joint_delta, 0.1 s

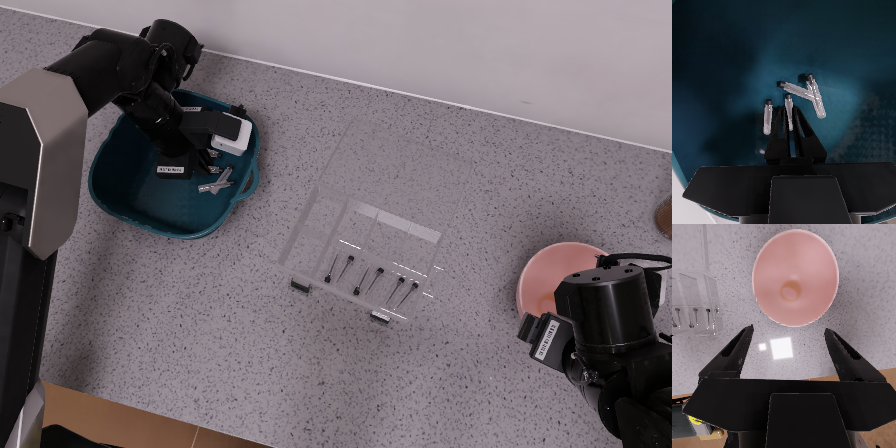R joints 28 92 -58 26 -18 34, 305 -224 142, 44 -7 -90, -16 -99 0, 94. L joints -2 141 -119 58 -13 82, 453 277 18, 3 -24 -97, -99 -11 0, 9. Camera 141 0 748, 35 9 -93, 25 -97 0

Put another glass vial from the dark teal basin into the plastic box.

R500500500500500500501 L500501498502500498491
